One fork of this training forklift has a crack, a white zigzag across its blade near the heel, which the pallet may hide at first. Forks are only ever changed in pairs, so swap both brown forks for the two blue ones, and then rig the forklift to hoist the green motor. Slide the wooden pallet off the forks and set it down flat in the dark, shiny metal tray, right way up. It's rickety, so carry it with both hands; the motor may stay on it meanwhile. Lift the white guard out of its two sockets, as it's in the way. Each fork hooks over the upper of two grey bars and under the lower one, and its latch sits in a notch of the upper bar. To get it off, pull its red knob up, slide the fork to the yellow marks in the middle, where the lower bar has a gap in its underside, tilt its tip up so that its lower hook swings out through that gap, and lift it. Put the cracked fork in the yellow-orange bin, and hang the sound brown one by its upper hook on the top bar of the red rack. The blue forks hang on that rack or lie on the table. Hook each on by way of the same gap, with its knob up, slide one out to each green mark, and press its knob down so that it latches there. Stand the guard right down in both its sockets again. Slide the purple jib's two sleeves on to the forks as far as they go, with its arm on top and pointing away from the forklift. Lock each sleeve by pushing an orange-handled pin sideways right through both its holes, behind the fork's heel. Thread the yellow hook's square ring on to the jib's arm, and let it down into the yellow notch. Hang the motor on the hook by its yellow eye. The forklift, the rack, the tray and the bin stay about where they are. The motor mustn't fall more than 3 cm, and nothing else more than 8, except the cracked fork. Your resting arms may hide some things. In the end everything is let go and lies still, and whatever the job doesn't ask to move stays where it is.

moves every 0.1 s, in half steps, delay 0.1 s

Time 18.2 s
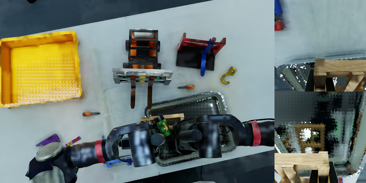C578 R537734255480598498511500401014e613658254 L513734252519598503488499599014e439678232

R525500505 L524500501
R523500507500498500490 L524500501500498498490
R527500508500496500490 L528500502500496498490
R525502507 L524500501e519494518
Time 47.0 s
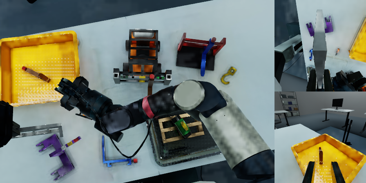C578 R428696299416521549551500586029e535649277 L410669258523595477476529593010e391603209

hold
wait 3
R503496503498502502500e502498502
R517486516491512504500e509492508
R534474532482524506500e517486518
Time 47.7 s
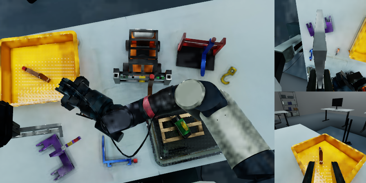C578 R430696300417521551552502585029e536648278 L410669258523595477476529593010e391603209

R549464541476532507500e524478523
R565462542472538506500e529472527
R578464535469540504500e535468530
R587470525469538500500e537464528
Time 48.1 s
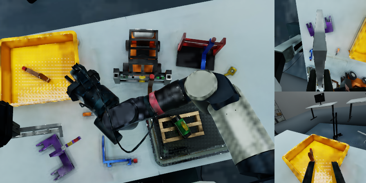C578 R442689308431530566572520567029e542644283 L410669258523595477476529593010e391603209

R589472513472534496500e535464526
R585476502475530493500e534466522
R575480494479524491500e529470516
R559484490486516491500e524476513
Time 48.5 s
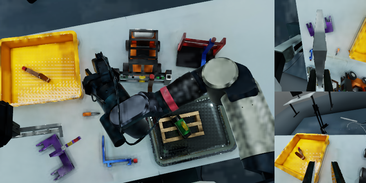C578 R460685309450547573586528542029e549637288 L410669258523595477476529593010e391603209

R538488494491508494500e517486508
R515494499e507494504
hold
hold
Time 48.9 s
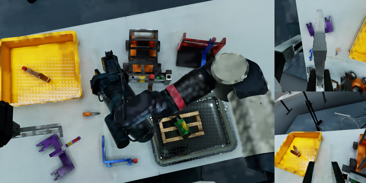C578 R467683308455552572589528535029e552634289 L410669258523595477476529593010e391603209

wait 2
R512504503497504497500e502498500
R540512504490512492500e513494505
R577520504481522484500e529488508
R607524498474528478500e541484511
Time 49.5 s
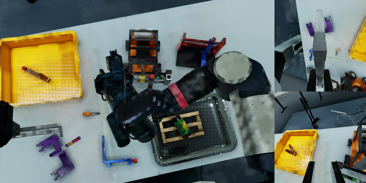C578 R473685309463559572593525528029e554633290 L410669258523595477476529593010e391603209

R623522487471528473500e549480510
R627516478471526471500e549480508
R616510474473524474500e546482506
R593504475480518479500e536486504
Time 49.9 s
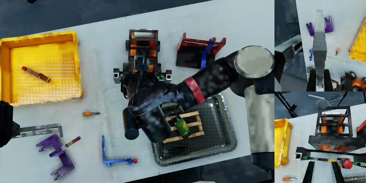C578 R499690305491578562600508505029e563629292 L410669258523595477476529593010e391603209

R557498483488510487500e524490501
R522498492495504495500e508496500
hold
hold
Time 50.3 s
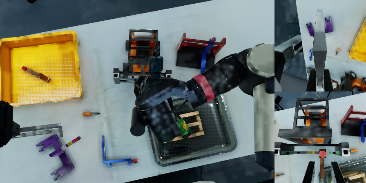C578 R509690302501583556600500498029e567628292 L410669258523595477476529593010e391603209

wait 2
R499518512e502508498
R499552535e509522496
R504562540e511526496
R506534520e507514497
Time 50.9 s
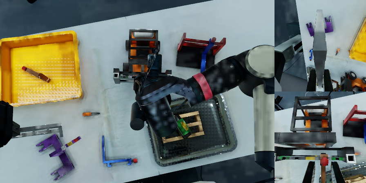C578 R509696307501583556600501498029e568630292 L410669258523595477476529593010e391603209

R501508504
hold
hold
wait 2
R500502500500500500471
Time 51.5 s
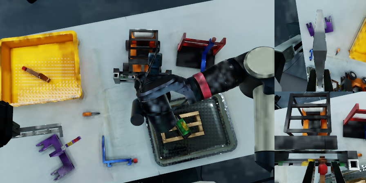C578 R509698308502583556600500497029e569631291 L410669258523595477476529593010e391603209

R500502500500500500471
R500500500500500500485
R500500500500500500485
R500500500500500500485
R500490500498500500490
R500480502
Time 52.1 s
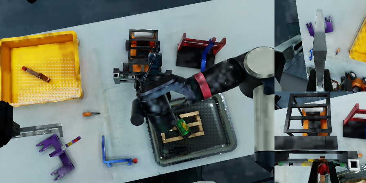C578 R509698308502583556600500497016e569631291 L410669258523595477476529593010e391603209

R500484502
R502494502
Re502488502
Re502488502
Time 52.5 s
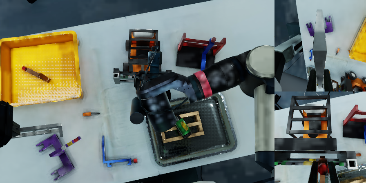C578 R509696308501584555600500497016e569630292 L410669258523595477476529593010e391603209

hold
hold
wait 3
R492500500
R484500501
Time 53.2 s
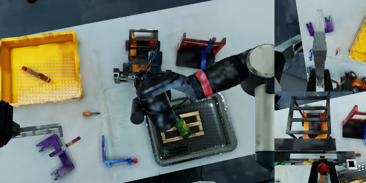C578 R509696309502583555600500497016e568629292 L410669258523595477476529593010e391603209

R478498499
R478498499
R475500501e475482503
R477500501e475480503
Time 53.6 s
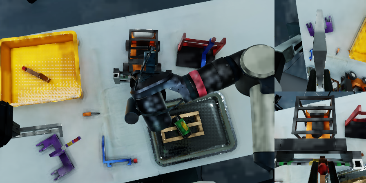C578 R505696308502584555600500497016e565629292 L410669258523595477476529593010e391603209

R477498501
R478500499
R486500499
R494500501
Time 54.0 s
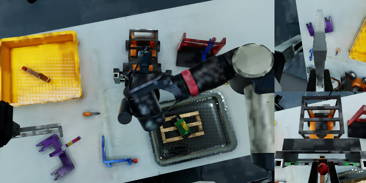C578 R501696309502583555600500497016e560627292 L410669258523595477476529593010e391603209

hold
hold
R498500502492500500490
R498500502485500501490
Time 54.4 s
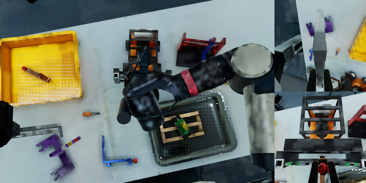C578 R501696309502584554600500497016e560627292 L410669258523595477476529593010e391603209

R501498504485500501490
R501500504487500501490e510484502
R501500506484502501490e510484502
R500498508478500499490
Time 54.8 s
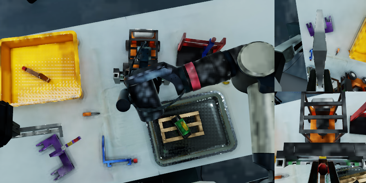C578 R501696309501590545600500498016e562625292 L410669258523595477476529593010e391603209

R501498506481500502490
R501496506487502501490
R503492507490502500490
R500486508494502501490
